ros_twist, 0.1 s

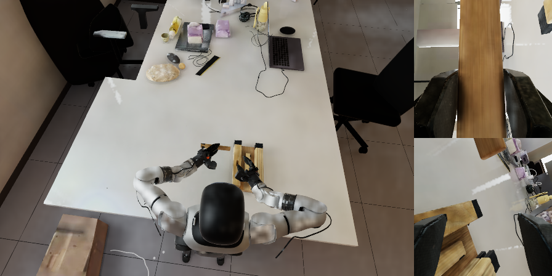R 297 -94 148, 86 45 -25, 42 -34 84, 48. L 358 15 155, 71 -71 -2, -2 2 -100, 26. Camera -146 40 1057, 52 3 -86, 9 -100 3

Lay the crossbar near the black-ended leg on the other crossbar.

right_twist: {linear: {x: 0.009, y: -0.002, z: 0.011}, angular: {x: -0.33, y: -0.46, z: 0.34}}
right_gripper: {position: 0.048}
left_twist: {linear: {x: 0.003, y: -0.058, z: -0.002}, angular: {x: 0.00, y: 0.00, z: 0.00}}
left_gripper: {position: 0.000}
